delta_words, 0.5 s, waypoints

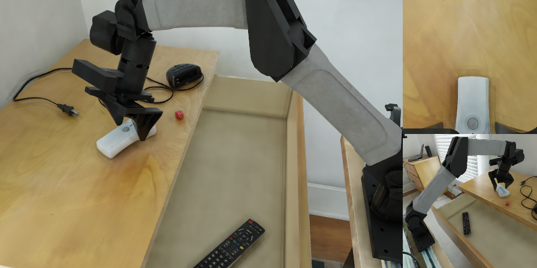R -149 443 565, -33 88 -34, -76 -3 65, 74. Camera 476, 0 63 78, 100 0 0

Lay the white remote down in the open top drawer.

R left 7 down 14 away 2 tipaway 2 cw 1
